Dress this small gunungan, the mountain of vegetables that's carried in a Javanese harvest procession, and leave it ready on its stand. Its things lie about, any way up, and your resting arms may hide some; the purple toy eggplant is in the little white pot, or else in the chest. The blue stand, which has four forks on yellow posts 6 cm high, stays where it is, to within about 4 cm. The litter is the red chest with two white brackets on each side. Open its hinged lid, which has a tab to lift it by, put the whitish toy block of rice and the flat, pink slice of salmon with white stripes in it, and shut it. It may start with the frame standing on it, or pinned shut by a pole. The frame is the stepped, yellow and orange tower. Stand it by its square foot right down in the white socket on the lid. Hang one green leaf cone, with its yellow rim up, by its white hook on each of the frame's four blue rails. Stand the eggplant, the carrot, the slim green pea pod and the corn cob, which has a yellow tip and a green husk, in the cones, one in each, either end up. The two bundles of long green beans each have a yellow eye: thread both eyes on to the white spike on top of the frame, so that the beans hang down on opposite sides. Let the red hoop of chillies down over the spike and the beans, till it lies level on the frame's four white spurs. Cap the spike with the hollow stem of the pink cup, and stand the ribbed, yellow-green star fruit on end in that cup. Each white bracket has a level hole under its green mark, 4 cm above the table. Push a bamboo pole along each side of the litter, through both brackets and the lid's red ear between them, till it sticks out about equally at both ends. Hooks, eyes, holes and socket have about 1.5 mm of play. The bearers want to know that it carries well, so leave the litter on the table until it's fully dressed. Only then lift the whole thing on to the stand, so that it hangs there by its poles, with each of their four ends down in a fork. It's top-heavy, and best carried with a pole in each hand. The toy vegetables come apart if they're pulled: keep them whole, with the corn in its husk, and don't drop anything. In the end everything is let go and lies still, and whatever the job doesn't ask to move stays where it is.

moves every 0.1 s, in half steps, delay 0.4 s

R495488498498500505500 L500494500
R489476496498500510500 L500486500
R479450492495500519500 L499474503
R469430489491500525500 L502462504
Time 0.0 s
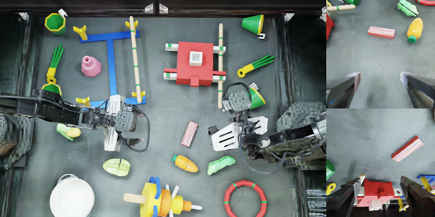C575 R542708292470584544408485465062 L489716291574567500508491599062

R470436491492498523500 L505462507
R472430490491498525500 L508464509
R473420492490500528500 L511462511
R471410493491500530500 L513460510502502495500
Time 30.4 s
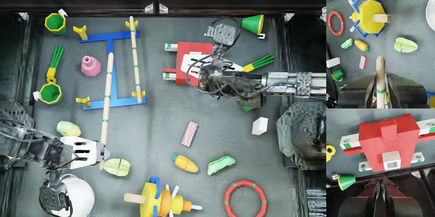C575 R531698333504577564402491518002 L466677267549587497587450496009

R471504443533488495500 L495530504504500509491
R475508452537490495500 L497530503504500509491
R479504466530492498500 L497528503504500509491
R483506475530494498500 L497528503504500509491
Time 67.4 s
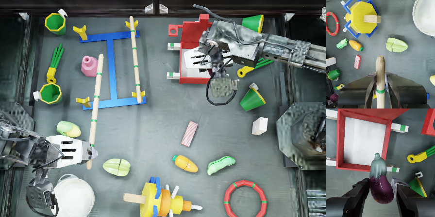C575 R538699333513599506599486509033 L462680267547588497588452496009

R504524463494544501490
R502526460493544499490
R504528455493544499490
R505530450493544499490
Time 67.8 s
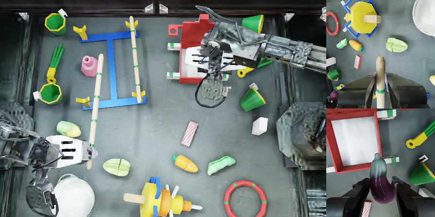C575 R539700330512599501598488481033 L462680267547588497588452496009

R507534440492542497490
R509534435491542495490
R513536425491542495490
R518538420491544495490
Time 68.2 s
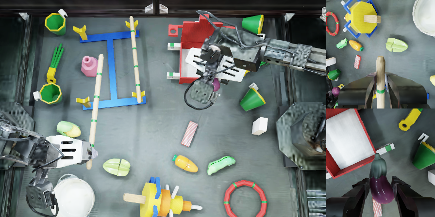C575 R539703324511599495588488455033 L462680267547588497588452496009

R523538416493544494490
R529538416492542492490
R522528440495526493490
R525526446497528493490
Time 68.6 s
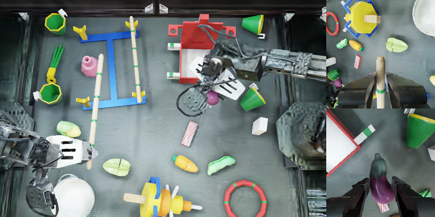C575 R541708313509599488570485430033 L462680267547588497588452496009

R528526444497532493490
R523522453498526494490
R523520457498526496490
R523520462500530496490
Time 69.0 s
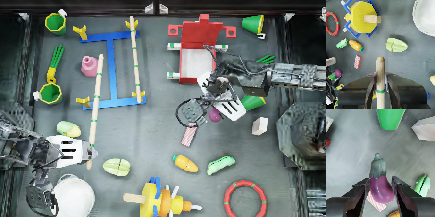C575 R545712302509598484553482417033 L462680267547588497588452496009

R521518467499528494490
R518518471500530496490
R517516473500532496490
R516514476498528496490
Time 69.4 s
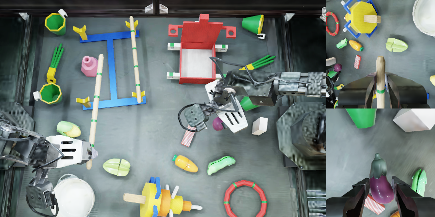C575 R548714296506598483536482409033 L462680267547588497588452496009

R513514479498532496490
R512514482501540497490
R509514485501544497490
R507512486501542497490
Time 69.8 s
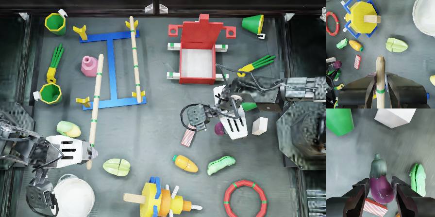C575 R550715292504598483519482403033 L462680267547588497588452496009

R504512489499544498490
R503512492499544498490
R500510496500544500490
R501508497498546501490
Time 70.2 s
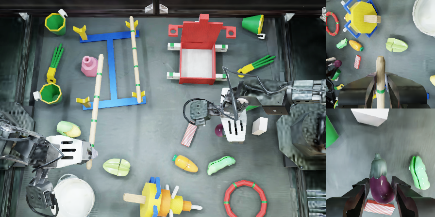C575 R550716291499599483493483402033 L462680267547588497588452496009

R503510497497528499490
R505512496498512496490
R507512497498506496490
R507512497
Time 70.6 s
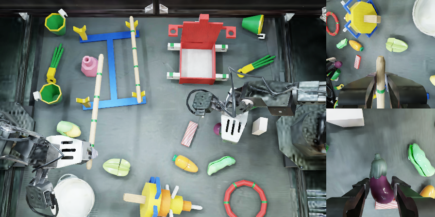C575 R549715290492599485467483407033 L462680267547588497588452496009

R507512497
R507512497
R507512497
R507512497
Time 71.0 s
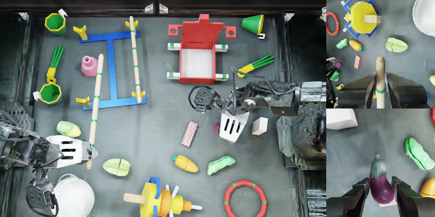C575 R549715290491598485463482409033 L462680267547588497588452496009

R507512497
R507512497
R507510497
R506508498
R504506498
R502504499
R502504499
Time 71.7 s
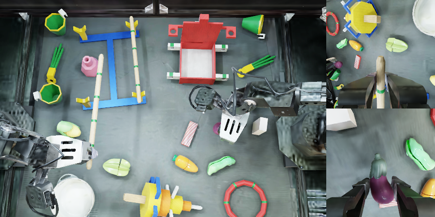C575 R549716290492598484462482409033 L462680267547588497588452496009

R502504499
R502504499
R502504499
R502504499
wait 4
R500504500498498496490
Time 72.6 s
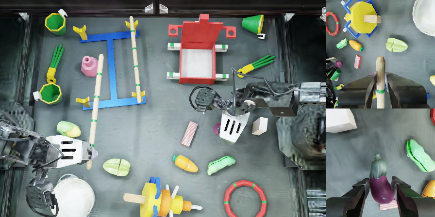C575 R550717290492598484461482409033 L462680267547588497588452496009

R498506501498496494490
R494516502497494493490
R488518503496494495490
R486514504
R487512506498498501490
R487510506
R489508505501498502490
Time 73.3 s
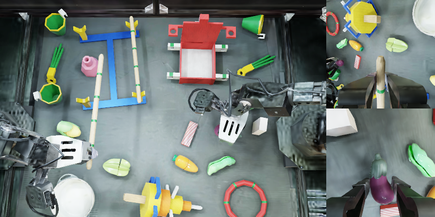C575 R551720289498598482462483409033 L462680267547588497588452496009

R489506505
R491508504498496501490
R491504504
R491502504
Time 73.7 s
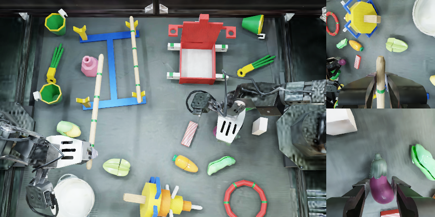C575 R550723289500598481462482409033 L462680267547588497588452496009

R489504505
R489502505
R489500505
R491500504
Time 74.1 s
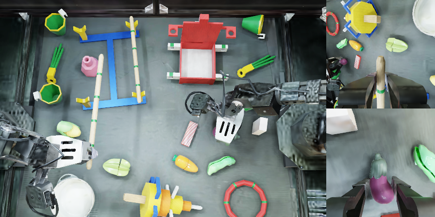C575 R550725289501598480463482409033 L462680267547588497588452496009

R491500504
R491500504
R491500504
R491500504
R491500504
R491500504
R491500504
R491500504
R491500504
R491500504
R491500504502500504514
R491500504502500504510
R491500504502500504508
R494498502
R494496502
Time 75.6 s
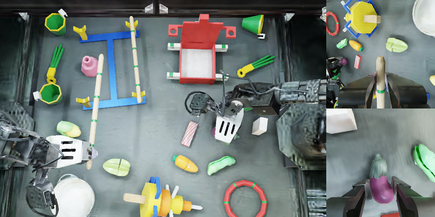C575 R550725289501598480463482409033 L462680267547588497588452496009

R494496502
R496498502
R496498502
R496494502
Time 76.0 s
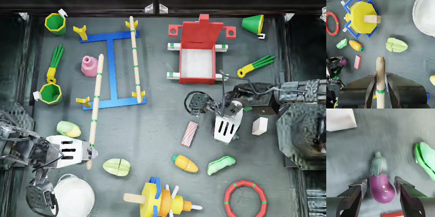C575 R549725290500598480463482409042 L462680267547588497588452496009

R497490503
R496478506
R493464509
R492454512
R493448514
R492456512
R493464509
R492476508
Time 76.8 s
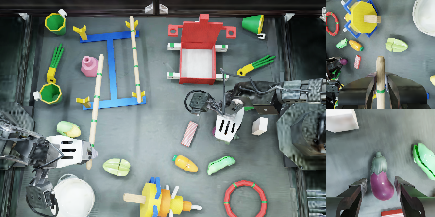C575 R550721290501598480464482409042 L462680267547588497588452496009

R493486505
R492490506
R493492505
R492492506
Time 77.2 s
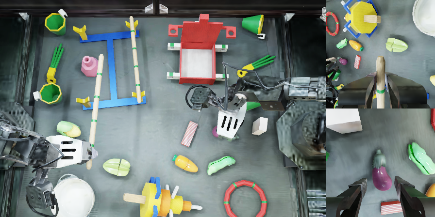C575 R550716291501598480464482409042 L462680267547588497588452496009

R492492506
R492492506
R492492506
R493492505
R491492504
R494494502
R494494502
R494494502
R496496502
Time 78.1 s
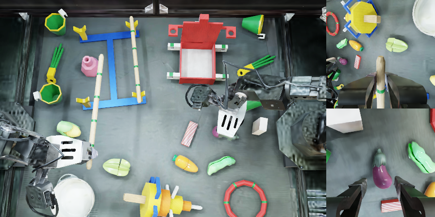C575 R550715291500598480464482409042 L462680267547588497588452496009

R496496502
R496496502
R496496502
R494494502
R496496502
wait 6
R516496502501494487511
R534492503500490474511
R549494503500486465506
R556496504501484462500
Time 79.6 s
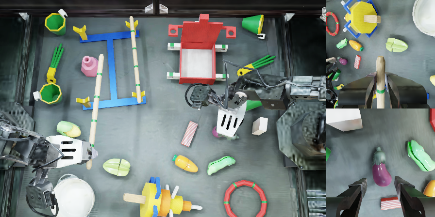C575 R549715292499598481464482409042 L462680267547588497588452496009

R558496508501484462500
R553494508502484464500
R539498505501490476500
R534498503501490478500
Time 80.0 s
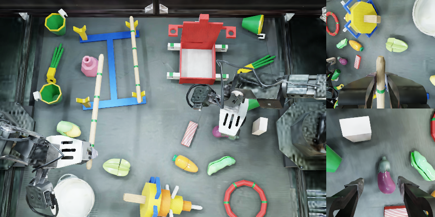C575 R556713293517597482467488406053 L462680267547588497588452496009

R531498502501490478500
R531498502501488476500
R522498499501492482500
R519498498500492485500
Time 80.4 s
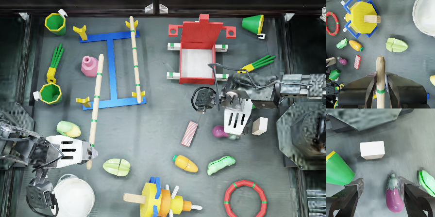C575 R563712295533593484471494405053 L462680267547588497588452496009

R518500497500492485500
R518500497500494485500
R516500497501494487500
R516500497501494487500
